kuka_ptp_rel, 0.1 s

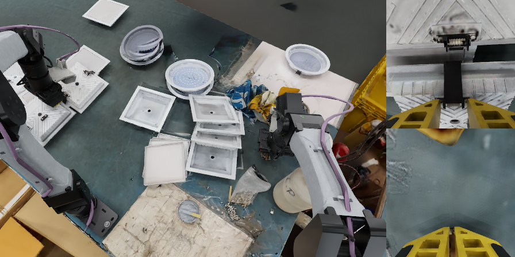R joints 31 144 125 -60 -2 7, 454 -37 13, 15 12 -98, 40 -91 -5, 4. L joints 54 106 78 -60 -15 52, 170 616 74, -18 18 -97, 3 -98 -19, 23. Camera 95 1 689, 37 26 -89, 57 -82 0

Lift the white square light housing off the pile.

R: PTP_REL {A1 0.71, A2 -2.43, A3 -1.99, A4 -0.11, A5 0.20, A6 0.98}
R: GRIP(0.0)
L: PTP_REL {A1 -1.88, A2 -0.57, A3 0.25, A4 -0.99, A5 1.15, A6 -3.96}
L: GRIP(0.0)
